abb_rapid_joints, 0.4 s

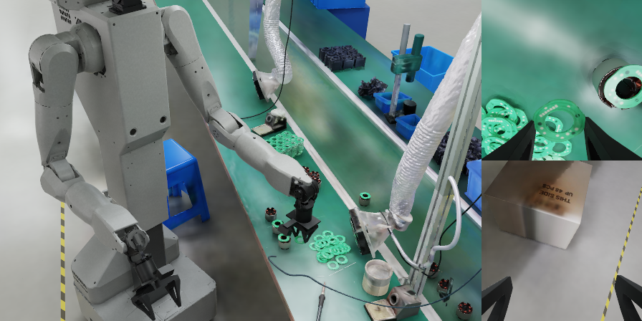R joints 5 -10 1 96 1 -37 0, 603 -291 156, 80 -9 -59, 3 -98 18, 89. L joints 19 13 -9 -67 -75 2 85, 605 284 73, -1 0 -100, -100 1 1, 41. Torso joints -151. Base. Camera 1449 -777 1317, -61 56 -56, 67 74 0
T_ROB_R: MoveAbsJ [5.4,-9.6,1.0,95.9,1.0,-37.4,-0.5], vmax, fine, tool0;
T_ROB_R: g_MoveTo 89.0;
T_ROB_L: MoveAbsJ [19.2,13.1,-8.8,-66.8,-74.9,2.3,84.6], vmax, fine, tool0;
T_ROB_L: g_MoveTo 41.4;
Set_torso [-151.2];
Set_base [0.0,0.0,0.0];

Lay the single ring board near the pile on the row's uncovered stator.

T_ROB_L: MoveAbsJ [11.1,17.5,-9.0,-77.9,-71.1,4.4,86.4], vmax, fine, tool0;
T_ROB_L: g_MoveTo 30.5;
Set_base [-0.1,0.0,0.0];
